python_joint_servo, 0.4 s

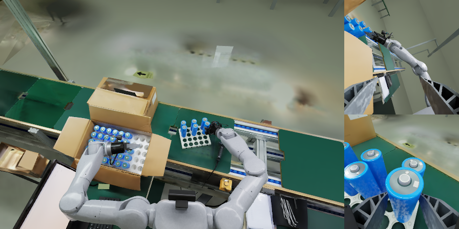R joints 0 -49 -33 -63 99 7 14, 656 -189 136, 67 44 -60, 53 -85 -2, 39. L joints -41 -1 57 -89 -105 54 -73, 360 257 348, 18 -98 -5, -33 -11 94, 65. Camera -82 30 1354, 56 4 -83, 6 -100 0
right.servo_j([-0.001, -0.852, -0.571, -1.103, 1.729, 0.124, 0.237])
right.gripper.move(0.039)
left.servo_j([-0.723, -0.021, 0.988, -1.549, -1.832, 0.941, -1.278])
left.gripper.move(0.065)

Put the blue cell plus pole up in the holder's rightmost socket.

right.servo_j([-0.012, -0.869, -0.575, -1.083, 1.723, 0.117, 0.237])
right.gripper.move(0.000)
left.gripper.move(0.066)
